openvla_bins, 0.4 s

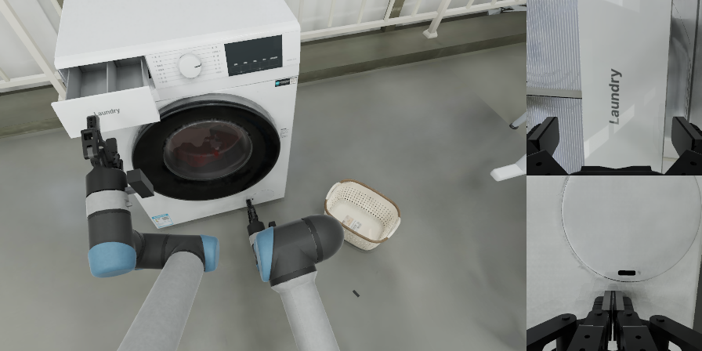R -63 124 1340, -27 -80 54, 0 56 83, 1. L -345 -96 653, -26 -90 36, -6 39 92, 85. Camera 1273, 0 -58 -82

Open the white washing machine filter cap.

129 128 128 128 128 128 0 134 147 116 128 128 128 255
